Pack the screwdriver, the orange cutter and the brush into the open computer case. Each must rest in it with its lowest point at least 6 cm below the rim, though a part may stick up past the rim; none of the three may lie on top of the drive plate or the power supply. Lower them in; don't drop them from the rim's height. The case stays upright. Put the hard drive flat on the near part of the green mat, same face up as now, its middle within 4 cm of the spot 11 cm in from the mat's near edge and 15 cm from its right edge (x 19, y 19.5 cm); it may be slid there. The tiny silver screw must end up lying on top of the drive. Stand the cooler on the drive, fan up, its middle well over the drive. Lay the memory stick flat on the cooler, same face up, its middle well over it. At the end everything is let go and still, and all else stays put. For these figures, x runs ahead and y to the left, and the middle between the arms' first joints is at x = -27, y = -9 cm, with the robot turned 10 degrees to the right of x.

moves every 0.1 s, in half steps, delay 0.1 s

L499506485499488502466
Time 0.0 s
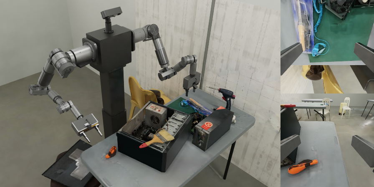C535 R428802558561533428424500436080e322782667 L598804686501600499425501434080e565781733

R497504497 L503504469498476499466
R495504496 L500512438497458501485
R496502499 L497518416496440505500
R496502499 L492522401496434505500
R497504497 L492524395496430505500
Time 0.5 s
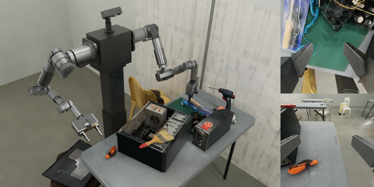C535 R428802558561533428424500436080e322782667 L597810672499600499456499410046e559779723

R498502499 L491524392495428507500e481464435
L493524393497428507500e492458441
L497526399500428506500
L495528398499424508500
L495532411499428508500
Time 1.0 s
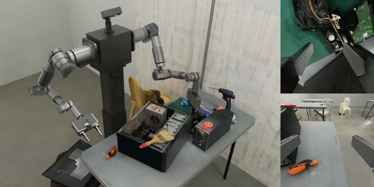C535 R428802558561533428424500436080e322782667 L595820644495600496528497404046e552770706

L497534422501434509500e519450466
L499528451500452506500e529468490
L513520483502472501500
L512510496500486500500
L509496499
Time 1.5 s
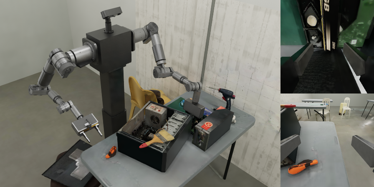C535 R428802558561533428424500436080e322782667 L592830630492599494568501427046e553761699

L511492500
L509492499
L509492499
L506496500
L504498500
hold
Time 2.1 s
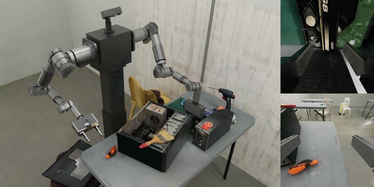C535 R428802558561533428424500436080e322782667 L593829629492599493569500427046e553761699

hold
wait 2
L500514500
L498528499500498500500
L498536499
L498538499502498501500e519504513
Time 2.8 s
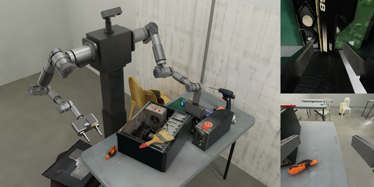C535 R428802558561533428424500436080e322782667 L594832628493599492569500428046e554761699

L497532501e520504514
L504526506
L501524503
L498522499
L498512499500498500477
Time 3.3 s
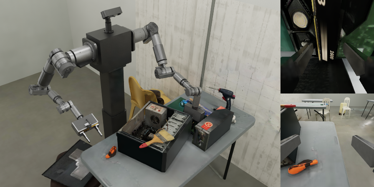C535 R428802558561533428424500436080e322782667 L593839628492599493570500428046e556762701

L499502502500498500477e510504508
L499500502500500500492e512502509
L503502503501502498493
L500502500500500500493
L499500502
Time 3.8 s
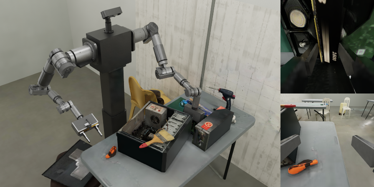C535 R428802558561533428424500436080e322782667 L593840628493599492570500429030e558762702

hold
hold
hold
hold
L500500500500500500514
L500502500500500500506
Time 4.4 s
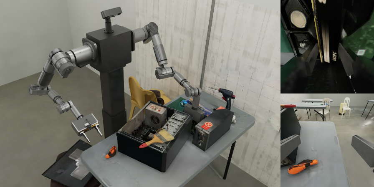C535 R428802558561533428424500436080e322782667 L593840628492599493570500429034e558762702

hold
hold
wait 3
L500502500
L500506500
L500504500500500500486
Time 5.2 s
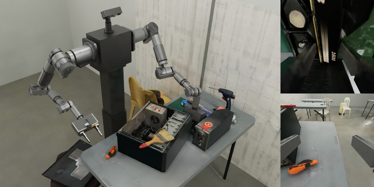C535 R428802558561533428424500436080e322782667 L593840628493599492570500429036e558762702

L500502500502500501487
L505502504502500501493e509498503
L501498503500500500493
L501502503501500498493
hold
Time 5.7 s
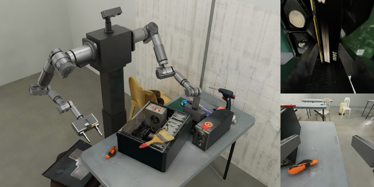C535 R428802558561533428424500436080e322782667 L593840628493599493570500429030e559761702

hold
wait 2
L503492499500504500490
L505484498500506500490
L512488496500520500490
L515492495500534500490
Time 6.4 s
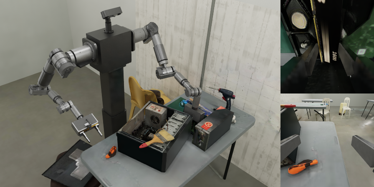C535 R428802558561533428424500436080e322782667 L593840628492599494566501425030e559761702

L515480495500526500490e530474499
L512470496498514499490e526482503
L515468501499506497490
L504468500
L501480498
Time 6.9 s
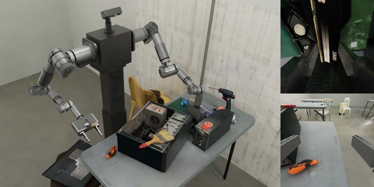C535 R428802558561533428424500436080e322782667 L595834628491599495553501415030e564756701

L501494498
hold
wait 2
L502480501
L501460503
L502460535500514500490
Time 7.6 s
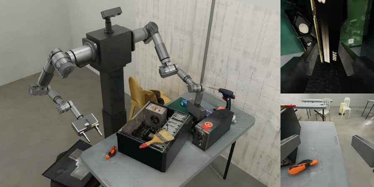C535 R428802558561533428424500436080e322782667 L595830628491599495552501415030e565757703

L504466570500526500490
L509486591498530499490
L511502602498534499490e525560586
L509512595501530498490e525548582
L511516585503526499490
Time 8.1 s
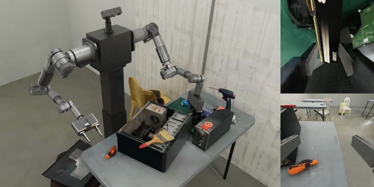C535 R428802558561533428424500436080e322782667 L597823648490599496529500404030e569768717

L507518567502520501490
L506518551500516500490
L503510527500508500490
L501504509
hold
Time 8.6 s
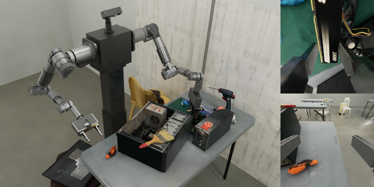C535 R428802558561533428424500436080e322782667 L598826661489599499514500401030e571774729

hold
L500516500
L497534501500502500490
L497538503
L497536503500504500490
L499528497
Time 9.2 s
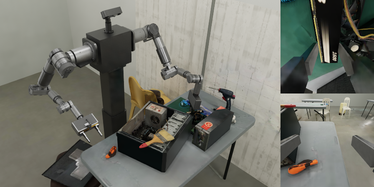C535 R428802558561533428424500436080e322782667 L598832660489599498513500401030e571775729

L500522496
L500510496
hold
L500500500500500500514
L500500500500500500511
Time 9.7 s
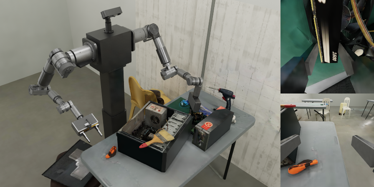C535 R428802558561533428424500436080e322782667 L598836661489599499512500401038e570776730

hold
hold
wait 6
L500484500
L500468500
L503450499
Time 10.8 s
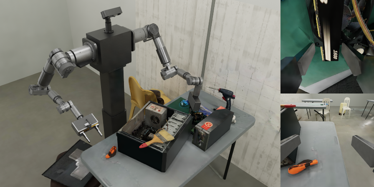C535 R428802558561533428424500436080e322782667 L598834661489599500512501401041e571775729

L507436498503498499500
L533458491512496492539
L555484484519496488539
L550504487519496490519
L541516488514496490500
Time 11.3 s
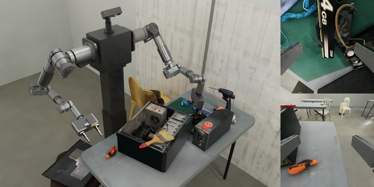C535 R428802558561533428424500436080e322782667 L605826660494599509515510402080e575767722

L522526493508498495500
L503530497
L500518500
L499506502
hold
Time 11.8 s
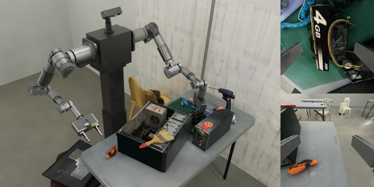C535 R428802558561533428424500436080e322782667 L609831658498599514517514402080e575763717

hold
L498514499500498500500
L494528498500496500500
L496528500
L497524501
L497514507
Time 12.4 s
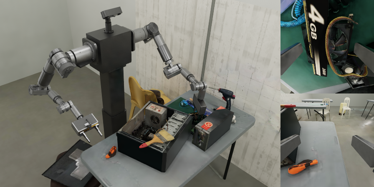C535 R428802558561533428424500436080e322782667 L609836658498599514518514403080e574765718

L496506516
L498506512492500499500
L500508504484498498500
L500516504482498497500
L500518504482500496500
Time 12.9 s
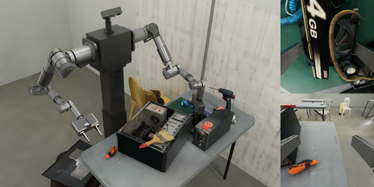C535 R428802558561533428424500436080e322782667 L608838658499600506518506402080e573769723

L498526506492500499500
L499532504
L500518500500500500482
L500506500500500500482
L499502502500500500489
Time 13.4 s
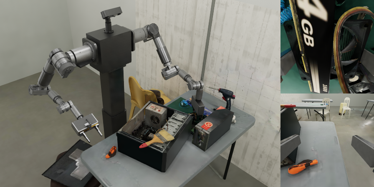C535 R428802558561533428424500436080e322782667 L608842659500600500519500402074e572774729

L500500500500500500488
L500500500500500500488
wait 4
L500480500
L498460499
L501452498
L503452497
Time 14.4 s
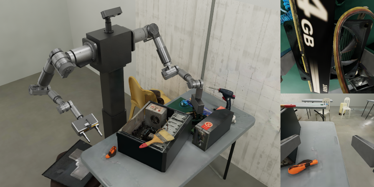C535 R428802558561533428424500436080e322782667 L607838659499600501518501402074e572774729

L503472497
L503492497
hold
hold
L496498483
L492498465
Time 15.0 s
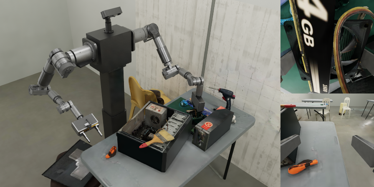C535 R428802558561533428424500436080e322782667 L608834659500600501518501402074e573772727

L486496439
L483496421500502500490
L479492413
L478492415500504500490
L485492432
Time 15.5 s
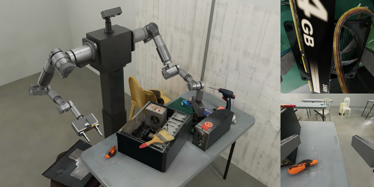C535 R428802558561533428424500436080e322782667 L604834640500600501518501402074e571763713

L488494451
L491502467
L493510478
L498516489
L498518495
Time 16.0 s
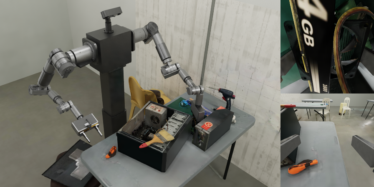C535 R428802558561533428424500436080e322782667 L602835632500600501517501401074e568755704

L498510499
hold
L500500500500500500514
L501500498500500500506
hold
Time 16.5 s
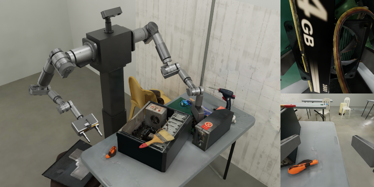C535 R428802558561533428424500436080e322782667 L602837631500600500517500401078e568754703

hold
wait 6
L500484500
L500470500
L502464501
L500462500
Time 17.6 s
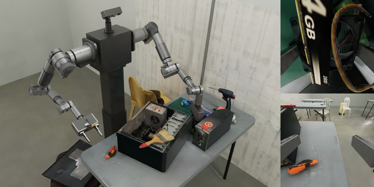C535 R428802558561533428424500436080e322782667 L601833631500600501516501401080e568755703

L502446501
L500428500
L481452534498462499500
L463480570498424499500
L457524576499426502500e470592563
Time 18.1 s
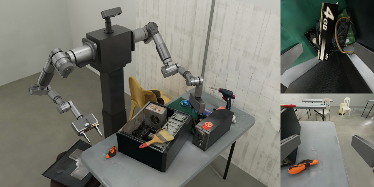C535 R428802558561533428424500436080e322782667 L599818636501600500537500407080e568758706

L458546567499436502500e464582557
L474548546502464501460
L486548516499490502460
L495526507500496500466
L499506504502498501482
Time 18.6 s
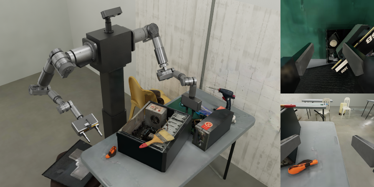C535 R428802558561533428424500436080e322782667 L592828647500600500569500428038e562773717

L500502500500500500494
hold
hold
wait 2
L498516499
L496534499
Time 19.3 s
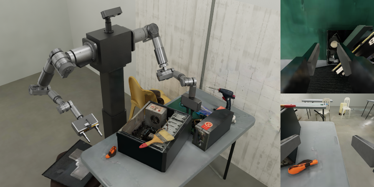C535 R428802558561533428424500436080e322782667 L592829648500600500570500428027e561774717

L496542500502498501500
L496544500
L497536501
L497528503
L499524502
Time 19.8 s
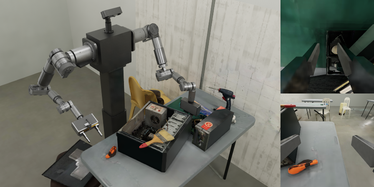C535 R428802558561533428424500436080e322782667 L592838647500600500571500429027e560776718

L500524500e509502510
L500514500500498500473e510500508
L503502503500500500473
L501500503500500500493
hold
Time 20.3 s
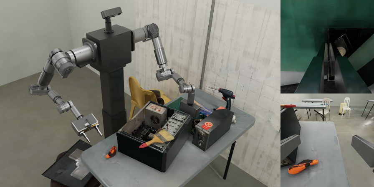C535 R428802558561533428424500436080e322782667 L591842647500600500570501429003e561776719

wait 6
L495494507
L493488514
L490492528
L483500539
L478502554
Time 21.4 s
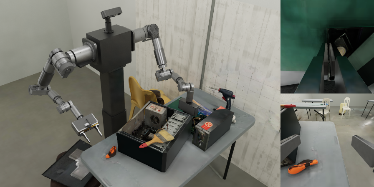C535 R428802558561533428424500436080e322782667 L589841652499600501571501430003e559780724

L473502567500504500498
L472504571
L470504570
L470504570
L470504570500504500498
